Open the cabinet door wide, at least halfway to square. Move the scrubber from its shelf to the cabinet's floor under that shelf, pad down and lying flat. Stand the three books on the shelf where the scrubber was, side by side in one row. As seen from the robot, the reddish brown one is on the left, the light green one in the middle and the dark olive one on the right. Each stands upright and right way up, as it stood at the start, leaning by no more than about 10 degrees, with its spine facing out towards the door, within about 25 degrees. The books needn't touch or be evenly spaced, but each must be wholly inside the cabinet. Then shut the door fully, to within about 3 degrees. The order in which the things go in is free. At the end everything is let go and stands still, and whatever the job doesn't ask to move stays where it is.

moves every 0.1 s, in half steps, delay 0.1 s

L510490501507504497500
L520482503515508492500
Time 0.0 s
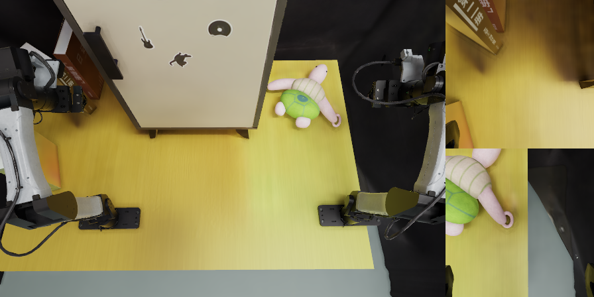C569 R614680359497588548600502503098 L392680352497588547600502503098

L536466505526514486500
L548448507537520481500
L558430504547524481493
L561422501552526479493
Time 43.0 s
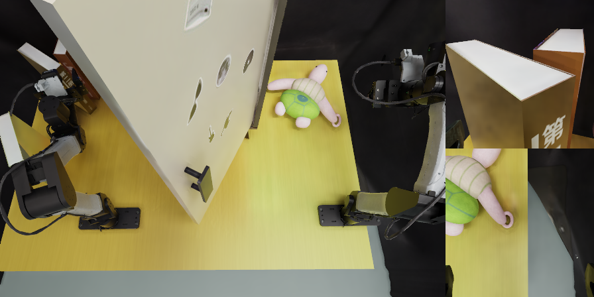C569 R614680359497588548600502503098 L369699388465502594594500535090

L497506504500500500474
L492498489502500500477
L480498483502500500490
L469500475500500500491
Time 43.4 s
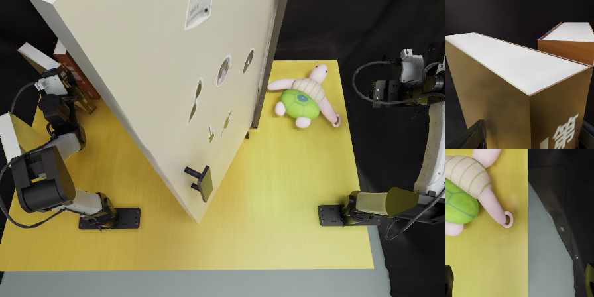C569 R614680359497588548600502503098 L367699388465502594594500535056

L466504473500500500495
L468504471498502500491
L471506474498504500493
L473508474498504500490
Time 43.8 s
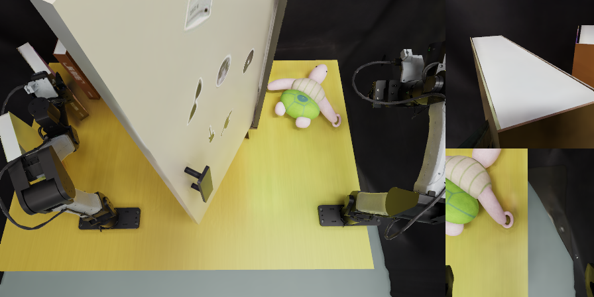C569 R614680359497588548600502503098 L360698385463501593593500537046

L473510476496504497493
L486512482496504497460
L499512490496506497460
L511512495496506497466
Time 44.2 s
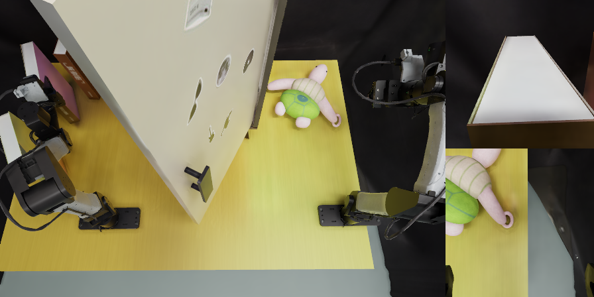C569 R614680359497588548600502503098 L355698382463500593593500537035

L511512495496504497466
L509512495496504497466
L507506495493502495490
L507498495489502492490
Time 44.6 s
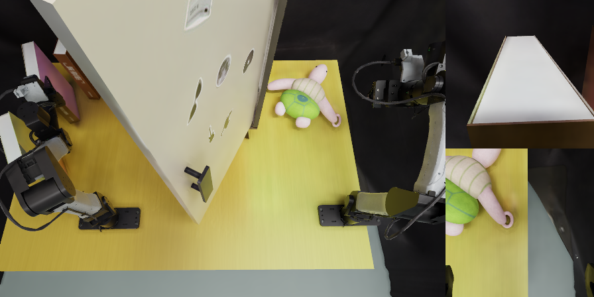C569 R614680359497588548600502503098 L355698382464501593593500536035

L512476486485500490490
L515456478483498490490
L521434469491498495490
L521418465500496500490
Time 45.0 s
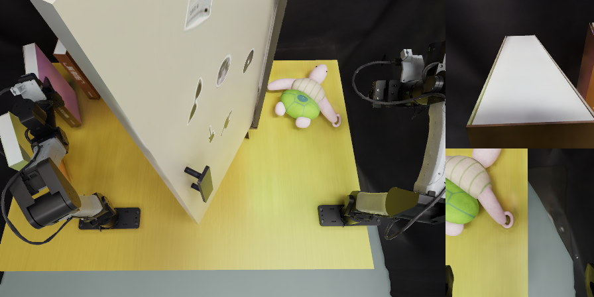C569 R614680359497588548600502503098 L358694379465510593593499535035

L514414470509496505490
L511414479515496508490
L505432491515496508490
L501446496513496508490
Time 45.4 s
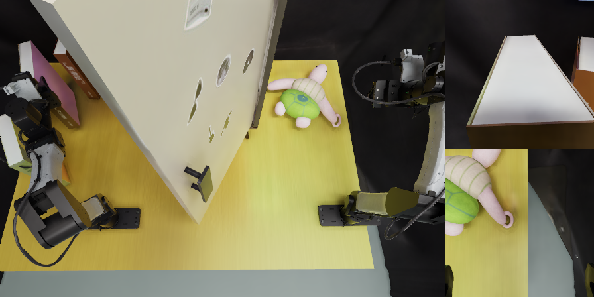C569 R614680359497588548600502503098 L360687375465509593593499536035

L500452498511498508490
L500450500513498508490
L500448500513498508490
L498444500515498508490
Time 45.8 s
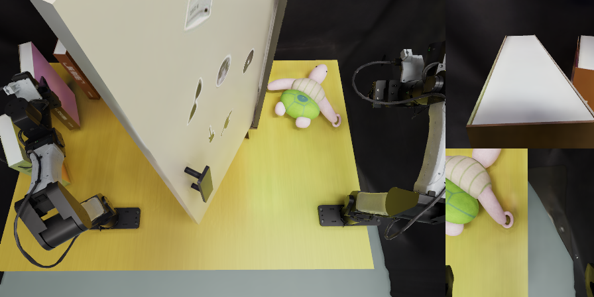C569 R614680359497588548600502503098 L360687375464510593593499536035

L500448498515498508490
L500460498511498508490
L500476500507498505490
L500488502
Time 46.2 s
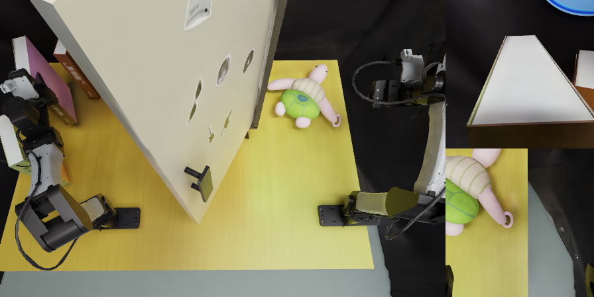C569 R614680359497588548600502503098 L360682375463504593593500537035

L498496502
hold
hold
hold
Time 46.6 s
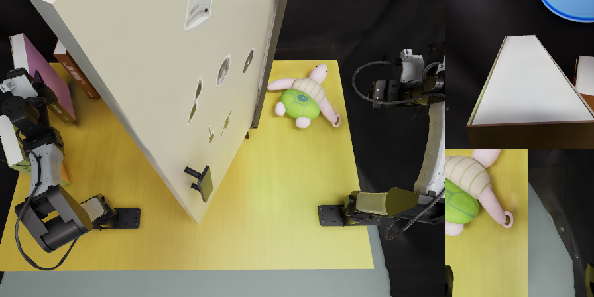C569 R614680359497588548600502503098 L360680375463503593593500537035

L500504500
L500504500
L500504500
L500504500
L500504500
L500504500
L500504500
L500504500
L500504500
L500504500
L500504500
L509504483494500497490
L517500466489498494490
L530492444483498491490
L541482429483498491490
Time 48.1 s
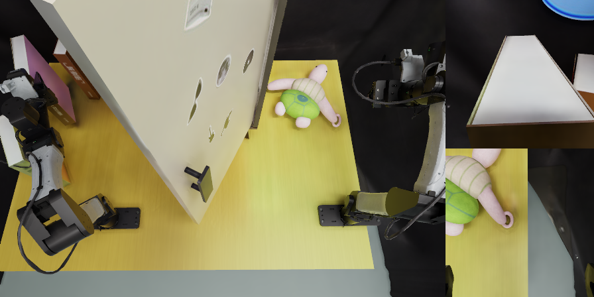C569 R614680359497588548600502503098 L362679371463505593593500537035

L537488439483498491490
L551480439485502492490
L566476435485504492490
L574476434487508494490
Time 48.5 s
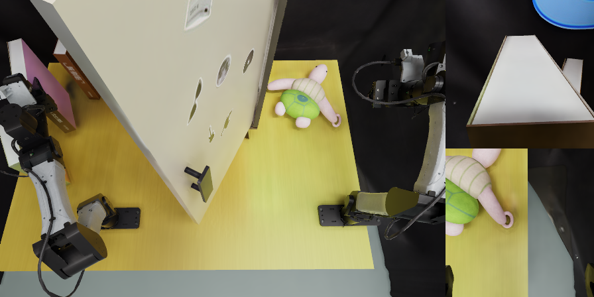C569 R614680359497588548600502503098 L370671361463507593593500537035

L572474438491508495490
L562484446489508494490
L539508467485504494490
L537508465485506494490
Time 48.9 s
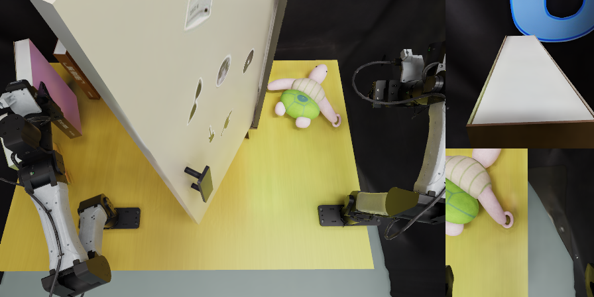C569 R614680359497588548600502503098 L382660351469504595595501531035

L540506461487508494490
L556494449489512494490
L544494460492510497490
L544490458492512497490
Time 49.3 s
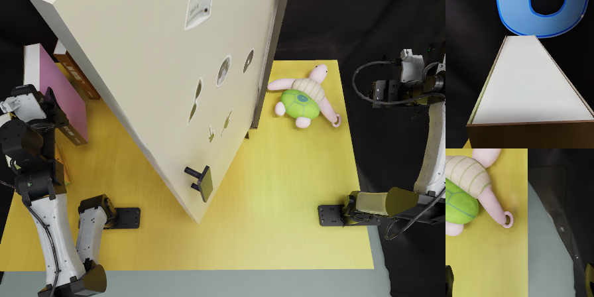C569 R614680359497588548600502503098 L391657345476506597597501524035

L544496458490512497490
L555498453486516496490
L548500458490516497490
L535496451490514497490
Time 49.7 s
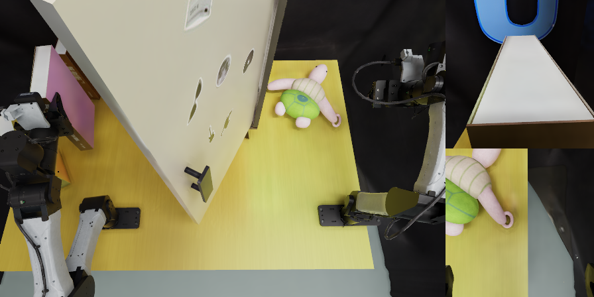C569 R614680359497588548600502503098 L401651338489505599599501511035

L526498445488514496490
L535492436488522496490
L552472421492532497490
L566460408494540497490
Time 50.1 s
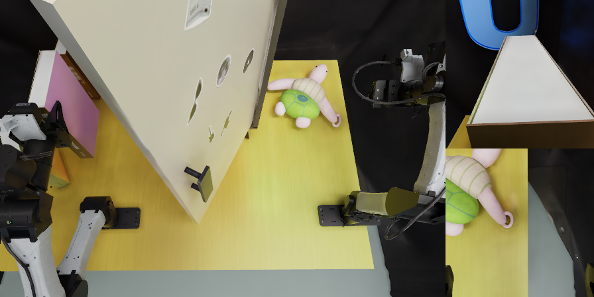C569 R614680359497588548600502503098 L404645328495505600600501505035

L563450414497548495490
L557450425497552495490
L552458459492554497490
L537464493486540498490
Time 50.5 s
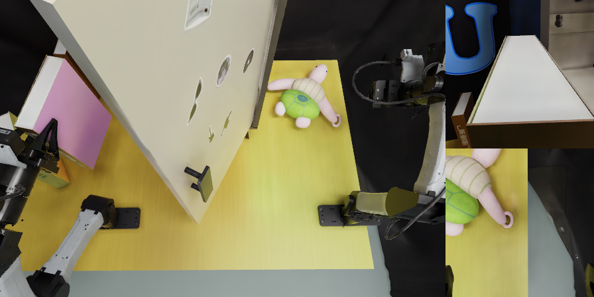C569 R614680359497588548600502503098 L414628310528494596596501472035

L544458535486534500490
L557448555488536500490
L572444577490524501490
L578442590492508501490
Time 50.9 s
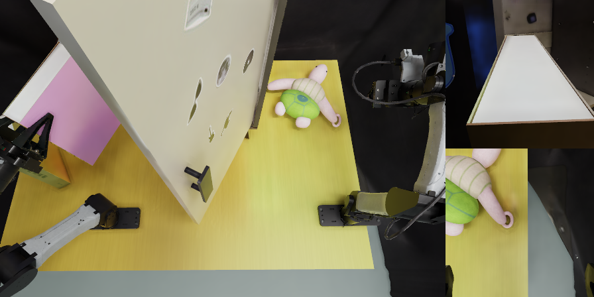C569 R614680359497588548600502503098 L423615312553493584585500447035

L562458600494486501490
L555468597496484499490
L548474586498486498490
L532476557501490496490
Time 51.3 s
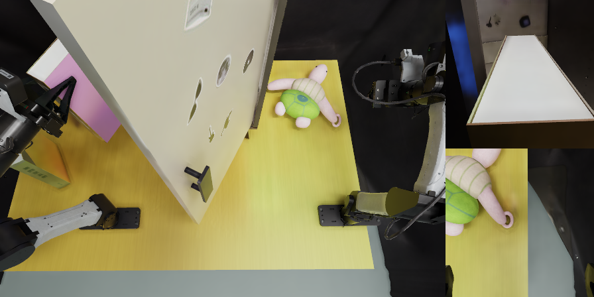C569 R614680359497588548600502503098 L433610328547498588588501453035

L542474544503490494490
L553476542503488494490
L564476548503486494490
L545484549501482496490
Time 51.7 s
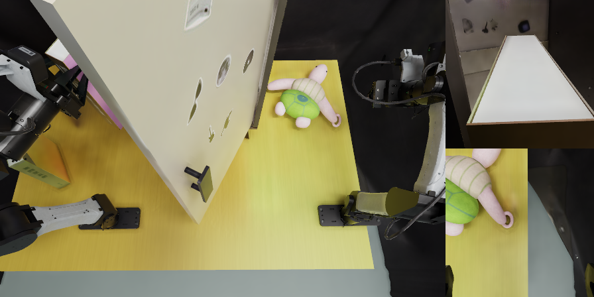C569 R614680359497588548600502503098 L443605333547496588588499453035

L547492553500478498490
L552492548500478498490
L564488546502480498490
L544486535503484496490
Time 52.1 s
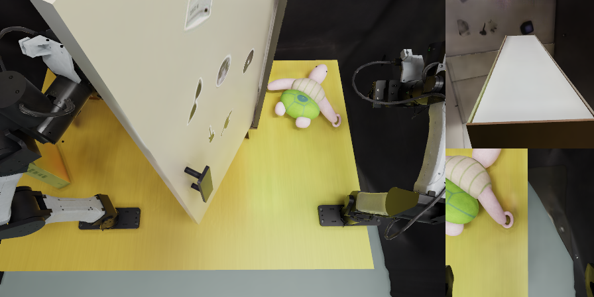C569 R614680359497588548600502503098 L454605341539497592592500461035

L545492535502482498490
L552494534502482498490
L569494538504480499490
L558502533502484500490
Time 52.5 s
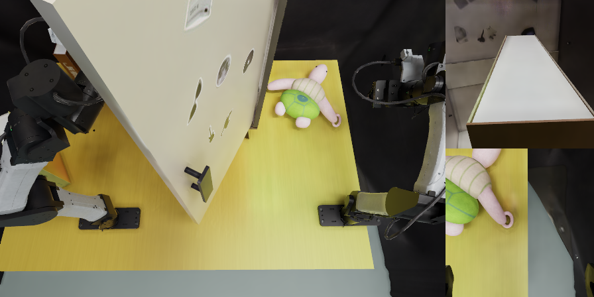C569 R614680359497588548600502503098 L462602346531494595595499468035

L562510533502484502490
L562508531502484502490
L570500532504482499490
L557504526504486501490
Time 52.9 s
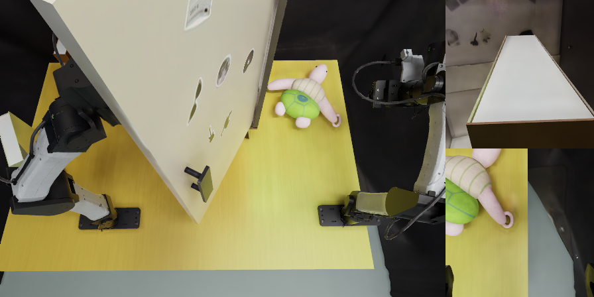C569 R614680359497588548600502503098 L473602351524492597597499476035

L562516529502488502490
L564520531502490502490
L574518535504490501490
L583532542501494504490
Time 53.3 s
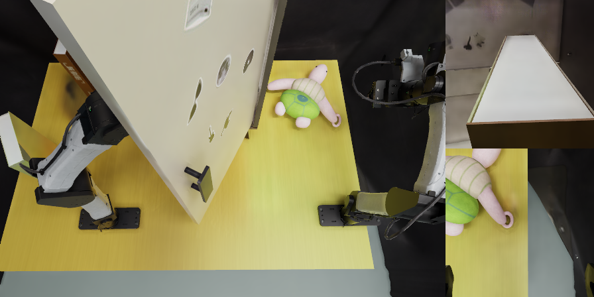C569 R614680359497588548600502503098 L483603356518490598598497482035

L581542544501498508490
L564538535499500508490
L539530540499502504490
L522516544502500500490
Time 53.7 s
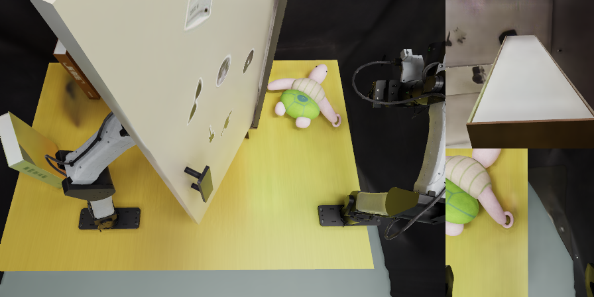C569 R614680359497588548600502503098 L493608361517490598599500483035

L510510540
L511520534
L516530527499504504490
L521538523497504506490
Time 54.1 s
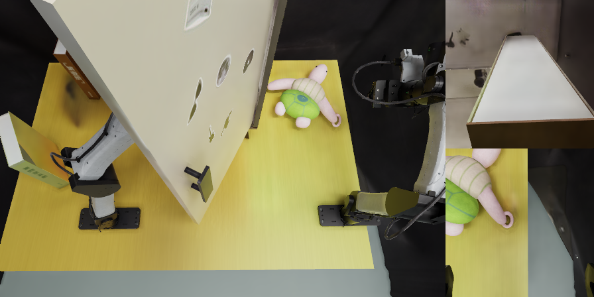C569 R614680359497588548600502503098 L493608366513487598599497486035

L514534514497504508490
L505522505497504506490
L500520502497506506490
L496518499497506506490
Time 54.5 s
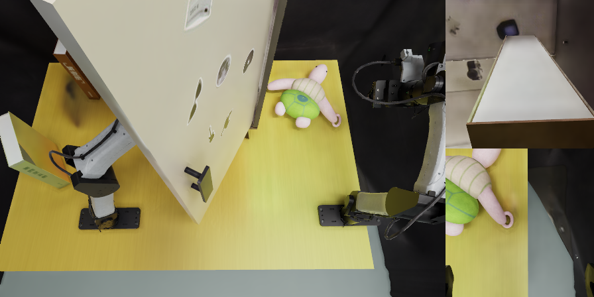C569 R614680359497588548600502503098 L495613368514490599599500486035

L494518499497506506490
L496512499
L498508502
L498508502
